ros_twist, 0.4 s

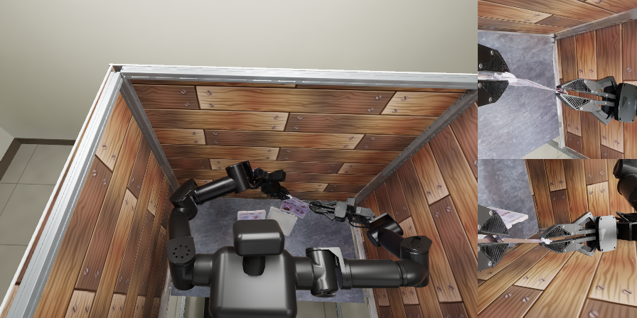R 343 -308 440, 32 87 -37, 94 -35 0, 9. L 389 -188 436, -13 -73 -67, -98 18 0, 9. Camera -107 47 1630, 51 1 -86, 3 -100 1

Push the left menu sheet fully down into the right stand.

right_twist: {linear: {x: 0.000, y: 0.000, z: 0.000}, angular: {x: 0.00, y: 0.00, z: 0.00}}
right_gripper: {position: 0.000}
left_twist: {linear: {x: 0.000, y: 0.002, z: -0.003}, angular: {x: 0.01, y: 0.00, z: 0.01}}
left_gripper: {position: 0.000}
